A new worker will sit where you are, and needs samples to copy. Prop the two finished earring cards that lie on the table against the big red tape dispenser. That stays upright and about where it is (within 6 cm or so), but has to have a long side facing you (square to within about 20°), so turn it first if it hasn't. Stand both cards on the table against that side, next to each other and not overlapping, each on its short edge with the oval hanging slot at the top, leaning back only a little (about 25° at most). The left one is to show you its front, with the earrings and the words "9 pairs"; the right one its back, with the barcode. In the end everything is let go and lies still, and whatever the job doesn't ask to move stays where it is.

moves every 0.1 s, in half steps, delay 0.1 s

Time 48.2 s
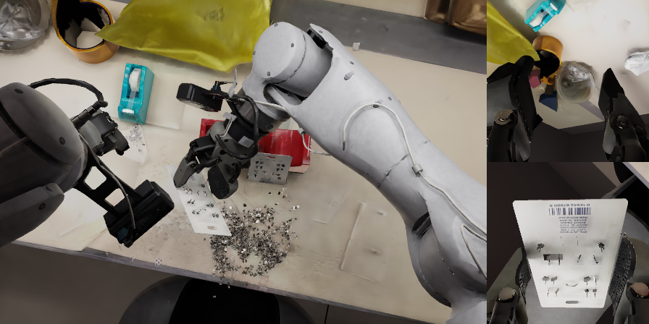C580 R482680277432545442566572477067e564627250 L457645282495597525422512438048e417532224

R529454535463536499500 L563468480508516500500e538486464
R523456534461538499500 L565470479508516500500
R516454532462540501500 L568472481508516500500
R513462526464536501500 L568474483510518500500
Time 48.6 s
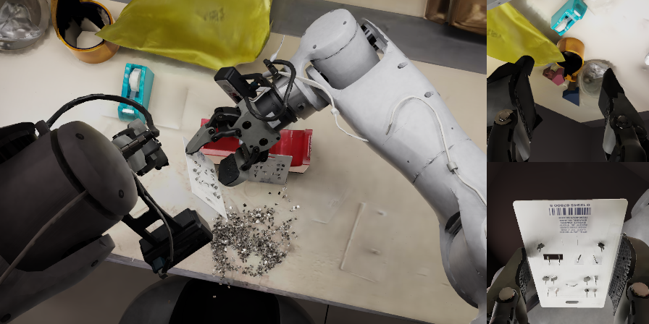C580 R485670283417530453555559441067e572626248 L470639278498595531416515448048e424529218

R512464522465534500500 L568476485510520498500
R507474517473528499500 L565484488510520498500
R506480511478522500500 L563488488509520496500
R501488508484516499500 L545494491506516497500
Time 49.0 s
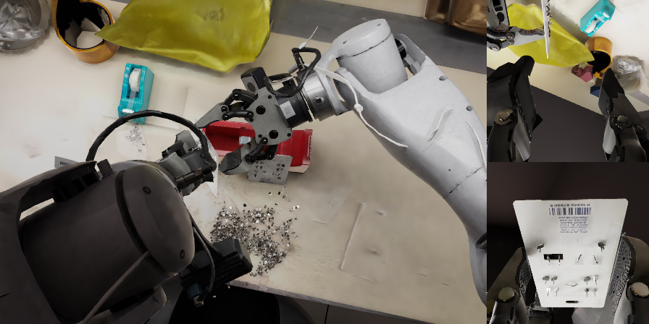C580 R486665287409523465542545421067e579627245 L483636275505593537410520461048e428529216

R501494504490510500500e516484497 L530498496504510499500
Re509480502 L516502497
R504504499 L506500499
hold
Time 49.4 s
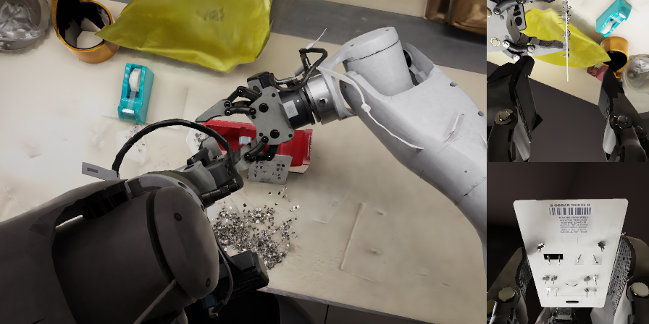C580 R486664287408521467539543419067e581627244 L485636275506592538409520464048e430529216

hold
hold
L503512504
L503522507
L503536514500500500493
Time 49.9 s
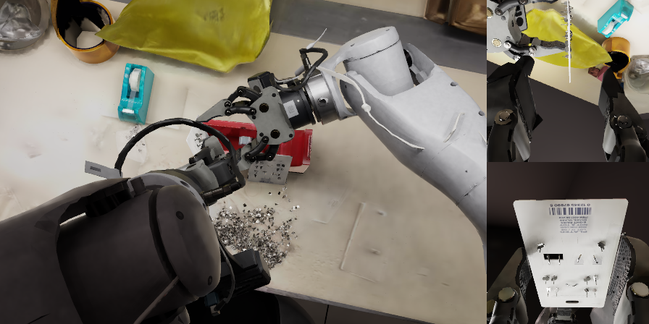C580 R486664287408522467540543419067e581626244 L486638275507592538409521464048e431529218

L501544518500500500493
L497544517498500502486
L499538514498500502489
L500528510500500502489
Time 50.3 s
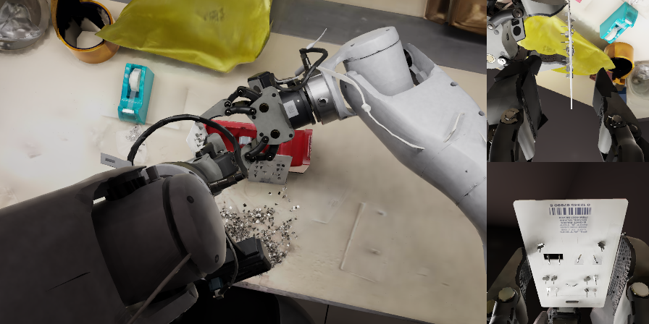C580 R486664287408522467540543419067e581626244 L487647279507592538409521465032e436531224

L497520507500500500494e505508526
L499510504500498500486e497504519
L498504500498498500486
L500500500500500500486
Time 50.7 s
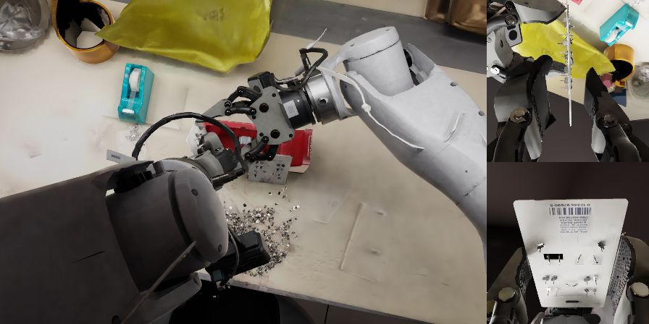C580 R486664287408522467539543419067e581626244 L486649280506592538409520464015e437531227

L502500500500500500489
L500500500500500500492
L500500500500500500495
hold
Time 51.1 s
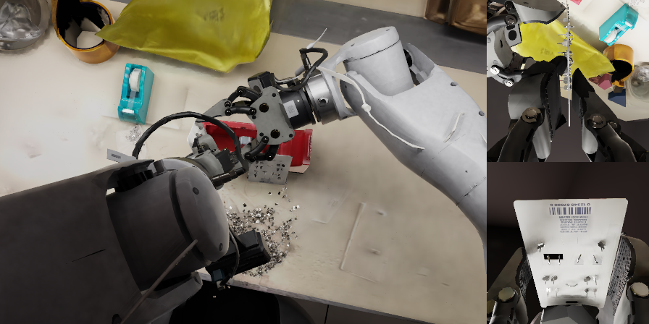C580 R486664287408522467539543419067e581626244 L486649280506592538409520464003e437532227

hold
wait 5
R500502500500500500521
R500500500500500500521
R500500500500500500514
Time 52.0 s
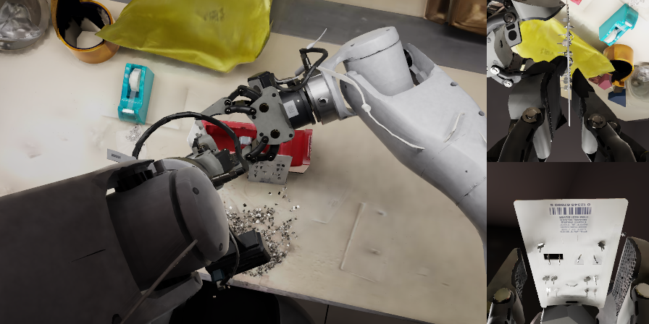C580 R486664287408522467539543419086e581626244 L486649280506592538409520464003e437532227

hold
hold
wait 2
R509498502
R515496505
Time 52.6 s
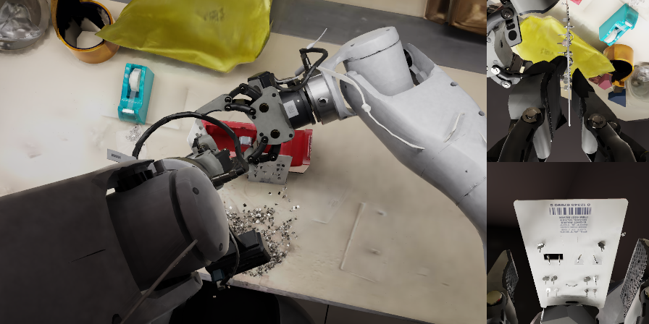C580 R487664287408521466540543419087e582626244 L486649280506592538409520464003e437532228

R539494513502500498500 L498506498496496499499
R556492516 L494510499494490499499
R578492514509502492500e537458491 L487524498487480496499
R593496505514502487500e552452482 L484536499483472497499
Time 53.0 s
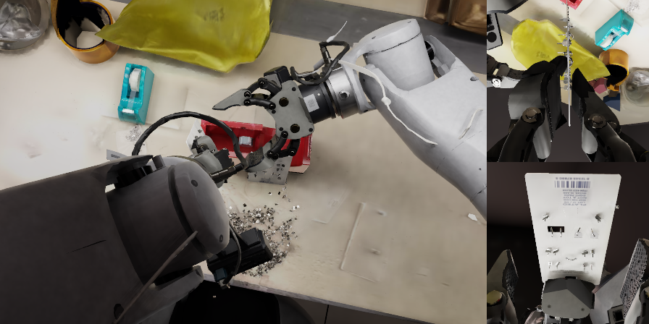C580 R499663289409526467541545421087e588621242 L485652279504595532414520454003e439533232

R608496492519500484500 L484554501475462497499
R617498482523500481500 L489566504471454495499
R620496477523500481500 L495578507471450495499
R620496477525500481500 L501584508471452495499e521560590
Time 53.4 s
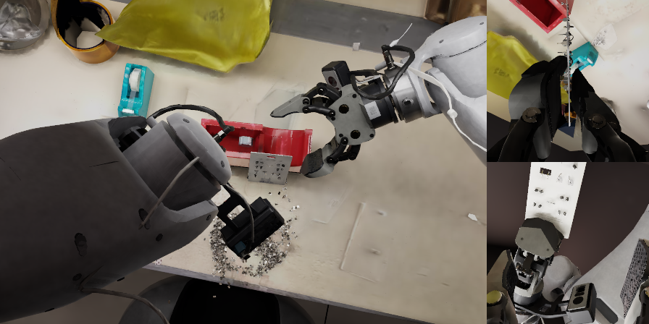C580 R520663286413540471548550428087e599613235 L484664279501599515432512428003e443539242

R608496480523500481500 L508590511471452495499e514572595
R598494481519500484500 L512592512469448496499
R569496487514500489500 L513592514471450495499
R545498491509502494500 L511590516473452495499
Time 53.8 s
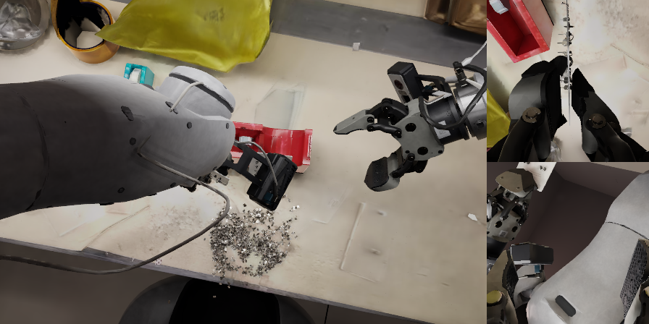C580 R539662282419554477554554436087e608607226 L487682282504600494463496407003e447553258

R519498494 L507576513475458499499
R508498499 L505562513480466500499e491570549
R500500498 L502542510487478498499e484550534
Re497484505 L503526504491484498499
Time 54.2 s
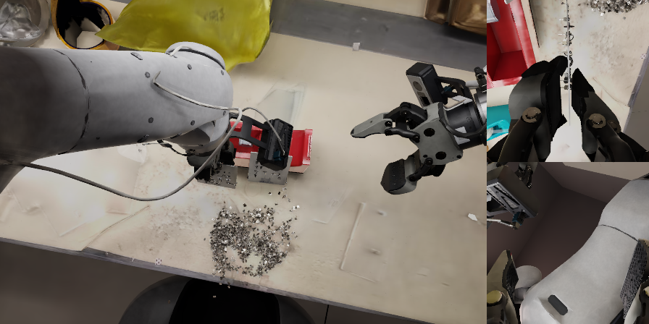C580 R541662281419554479554555436087e610605223 L488695284509598481488482402003e447566268

Re497484505 L502510502496492499499
L498504502
L496500503
hold
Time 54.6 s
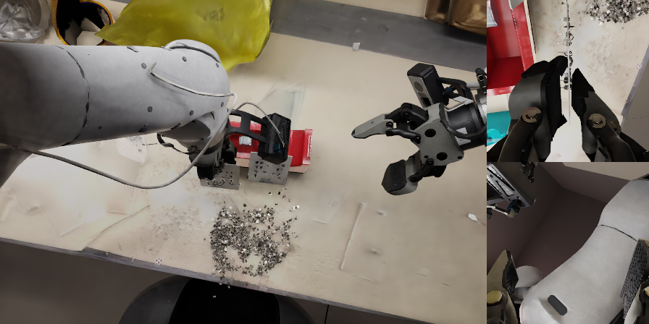C580 R541662281419555479554555436087e610604223 L488696284510598480490481402003e446569269

hold
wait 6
L501506506
L502510512
L503520518
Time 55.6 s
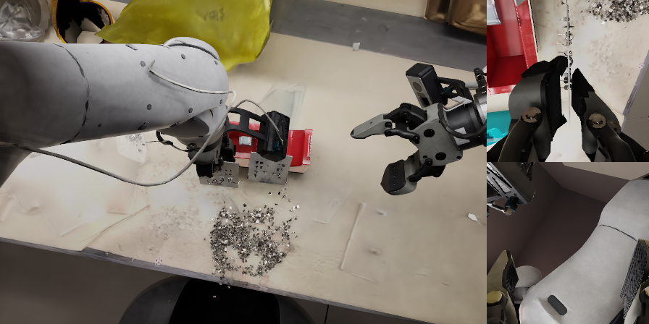C580 R541662281419555479554555437087e610604223 L488697286510598480490481402003e447570270

L504528524
L503528518
L502524510
L501516504
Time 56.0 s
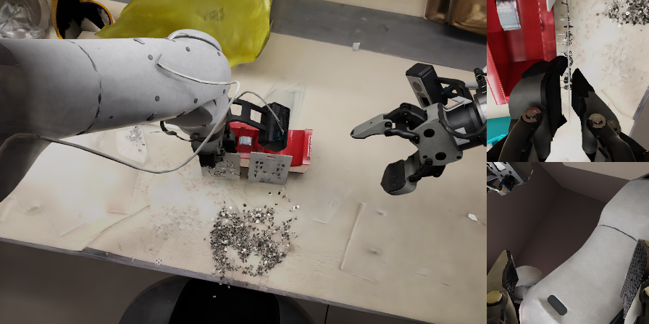C580 R541662281419555479554555437087e610604223 L489701290510598480490481402003e448575272

L500510500
L502504498500498500530
L502502498500498500530
L500502498500500500521
